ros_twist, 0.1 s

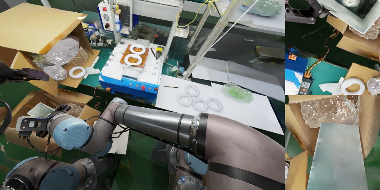R 264 367 283, 42 70 -58, -85 52 0, 60. L 368 358 424, 49 -2 -87, 1 100 -2, 88. Camera 73 -1 760, 48 -13 -87, -13 -99 8

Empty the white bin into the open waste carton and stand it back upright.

right_twist: {linear: {x: 0.142, y: 0.285, z: -0.083}, angular: {x: 0.17, y: -0.07, z: 0.11}}
right_gripper: {position: 0.021}
left_twist: {linear: {x: 0.000, y: 0.000, z: 0.000}, angular: {x: 0.00, y: 0.00, z: 0.00}}
left_gripper: {position: 0.088}
